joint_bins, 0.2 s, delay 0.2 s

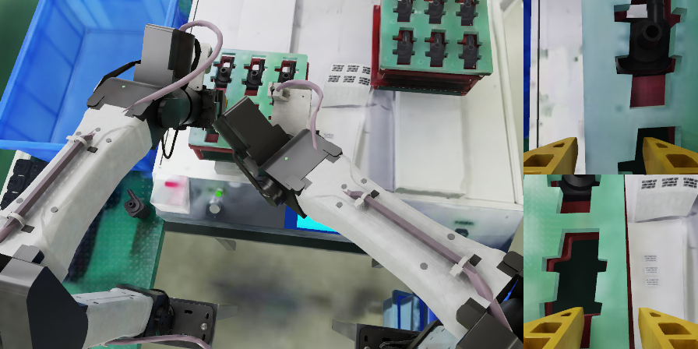R joints 50 98 74 -41 32 43, 322 21 306, 64 -5 -77, -2 -100 5, 35. L joints -7 86 64 -36 -1 -5, 373 188 304, 52 -4 -85, -3 -100 2, 41. Camera 54 6 880, 32 9 -94, 13 -99 -6

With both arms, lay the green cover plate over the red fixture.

128 127 129 127 128 128 88 129 127 130 127 128 129 127
